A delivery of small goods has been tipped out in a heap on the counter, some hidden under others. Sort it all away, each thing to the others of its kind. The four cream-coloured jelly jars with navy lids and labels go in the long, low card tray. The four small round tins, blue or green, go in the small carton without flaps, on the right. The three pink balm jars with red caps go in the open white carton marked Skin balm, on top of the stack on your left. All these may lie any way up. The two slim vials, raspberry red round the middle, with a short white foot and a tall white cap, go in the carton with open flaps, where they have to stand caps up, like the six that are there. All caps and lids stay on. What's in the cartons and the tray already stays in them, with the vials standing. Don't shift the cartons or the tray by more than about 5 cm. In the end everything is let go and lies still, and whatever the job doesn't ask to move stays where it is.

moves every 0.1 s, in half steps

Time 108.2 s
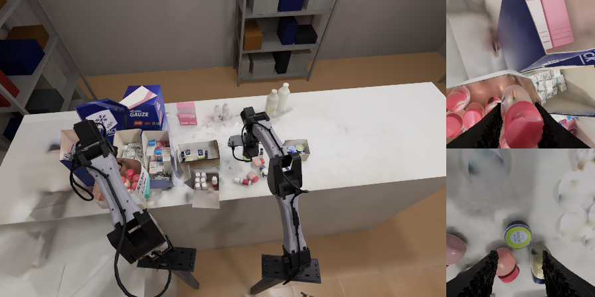C556 R525729400498600509505491599049 L391679358461585536519469593035

R502488502 L477480488509488514490
R502488502 L483484485507490513490
R502488502 L484486483506490511490
R502490502 L486488482506490511490
R502496500 L488484482506492509490
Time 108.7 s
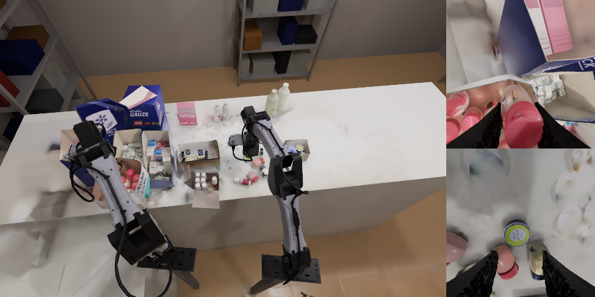C556 R525727400498599510505490599049 L390678358458583536517468593035

L491482487506494509490
L494486493503496505490
hold
L500504500
L500504502
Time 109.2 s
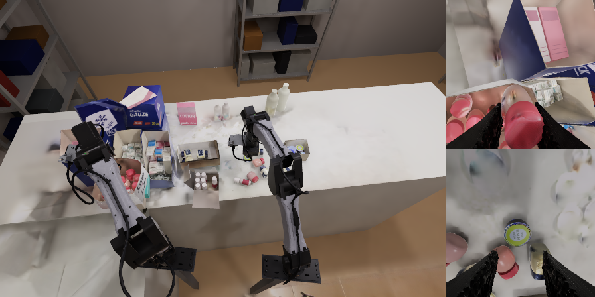C556 R525727400498599510505490599049 L388676356454581537515466593034

L500504502
L500506502
L500504502
L500504502
L500504502
L500504502
L500504502
L500504502
L500504502
L500504502
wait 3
R500520500495500497500 L502520500493502495490
R498540500491500496500 L502540500487502488490
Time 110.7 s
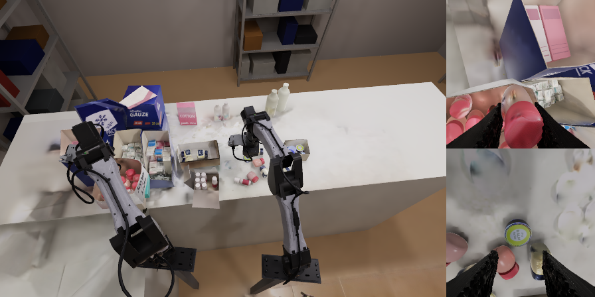C556 R525727400498599510505490599049 L388677357455581536515467593034

R500560500487500495500 L502564500480502484490
R500580500484500493500 L505582497476502480490
R500586500482500493500 L508590490473502479490
R500580500484500493500 L510590488473502479490
R498554502489500496500 L509598486471500477490
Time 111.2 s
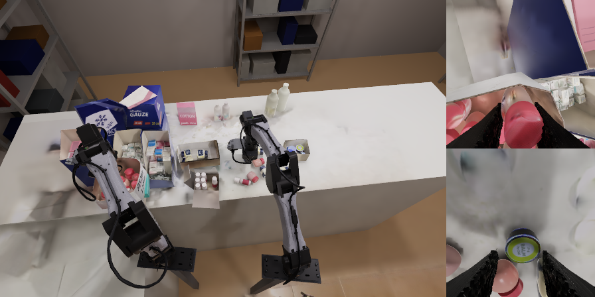C556 R525736399500600503505497600049 L387691358463589525513478597034

R499536504493500497500 L510596488471500477490
R497526505 L510574488476500482490
R498528502 L510556488481500486490
R498528502495500497500 L510532488488500490490
R498530502495500497500 L509520486493500493490
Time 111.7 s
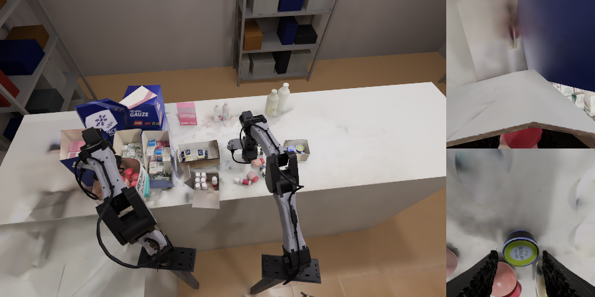C556 R525737400500600503505497600049 L388702358470594515511488599034

R500528500493500497478 L509514486493500493514
R500520498495500497478 L509512486495500495508
R501508496498500498488 L510510488495500495505
R502508491495500497490 L510510488495500495500
R502508491495500497490 L508508488495500495500
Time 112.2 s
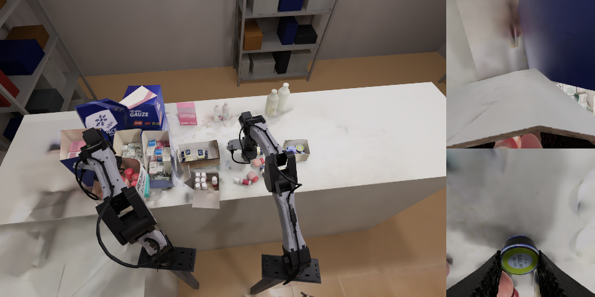C556 R525739401500600503505497600038 L388703358471595514511489599042

R502508491495500497490 L508508490495500495500
R500508492 L506506491495500495500
R500490492500500498490 L507484493502502500500
R500474492502500500490 L505464495509502504500
R505434493506514501490 L504418497524502516500
